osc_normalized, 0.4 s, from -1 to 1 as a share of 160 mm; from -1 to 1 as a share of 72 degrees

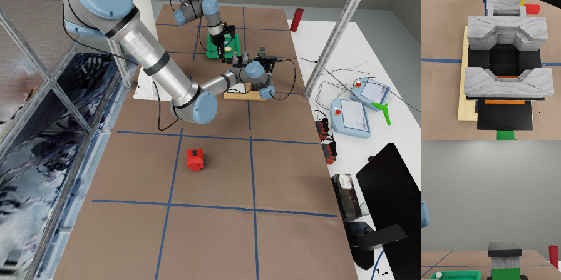R 642 15 265, -2 100 1, 100 2 0, 30. L 425 8 230, 28 -1 -96, 2 -100 2, 18. Camera 410 -1103 1005, -3 57 -82, 100 6 1

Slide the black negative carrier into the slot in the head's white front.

[0.000, 0.000, 0.000, 0.000, 0.000, 0.000, 1.00, 0.097, 0.001, 0.003, 0.000, 0.000, 0.000, 1.00]
